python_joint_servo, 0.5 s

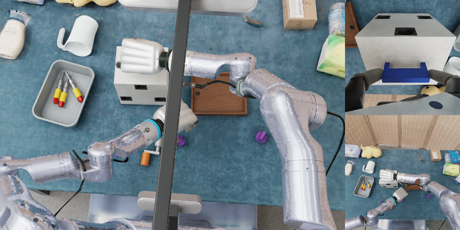R joints 94 -89 -3 -51 -110 43 10, 461 112 193, 31 2 -95, -7 100 0, 69, tips 1 91 125, -10 150 141, -17 88 82, -34 80 76, -54 84 76. L joints -30 -110 -40 -101 10 31 128, 314 -7 58, -22 -16 -96, 72 -69 -4, 31, tips -9 98 123, 7 124 147, 12 80 78, 30 77 73, 48 81 67. Camera 2 -10 1221, 30 3 -95, 9 -100 0
right.servo_j([1.643, -1.562, -0.055, -0.893, -1.919, 0.759, 0.176])
right.gripper.move(0.069)
right.move_thumb(0.001, 0.091, 0.125)
right.move_index(-0.010, 0.150, 0.141)
right.move_middle(-0.017, 0.088, 0.082)
right.move_ring(-0.034, 0.080, 0.076)
right.move_little(-0.054, 0.084, 0.076)
left.servo_j([-0.531, -1.928, -0.694, -1.768, 0.171, 0.540, 2.230])
left.gripper.move(0.031)
left.move_thumb(-0.009, 0.098, 0.123)
left.move_index(0.007, 0.124, 0.147)
left.move_middle(0.012, 0.080, 0.078)
left.move_ring(0.030, 0.077, 0.073)
left.move_little(0.048, 0.081, 0.067)

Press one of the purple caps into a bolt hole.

right.gripper.move(0.023)
right.move_thumb(0.001, 0.090, 0.125)
right.move_index(-0.010, 0.149, 0.141)
left.servo_j([-0.473, -1.984, -0.690, -1.776, 0.247, 0.663, 2.111])
left.gripper.move(0.026)
left.move_thumb(-0.009, 0.099, 0.123)
left.move_index(0.007, 0.123, 0.147)
